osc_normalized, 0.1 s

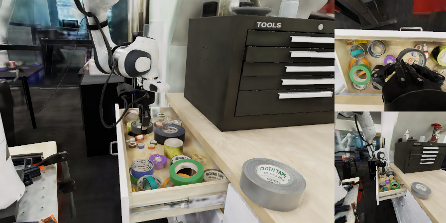R 446 205 -20, -2 -1 -100, 21 98 -1, 11. Camera 172 -532 355, 42 83 -35, 90 -44 5

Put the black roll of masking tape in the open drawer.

[-0.009, 0.016, -0.049, 0.000, 0.000, 0.000, 1.00]
